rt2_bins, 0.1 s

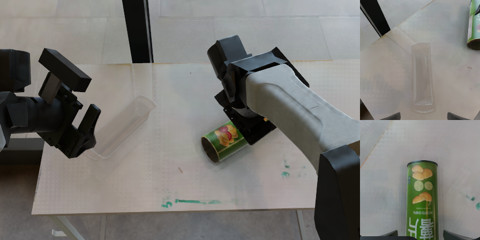R 451 -126 82, 37 -35 -86, -83 -53 -14, 74. L 401 202 133, 48 -46 -75, -68 -73 1, 74. Camera 42 8 763, 52 -1 -85, -1 -100 0

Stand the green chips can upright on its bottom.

0 129 128 123 128 127 128 0 128 128 128 128 128 128 1
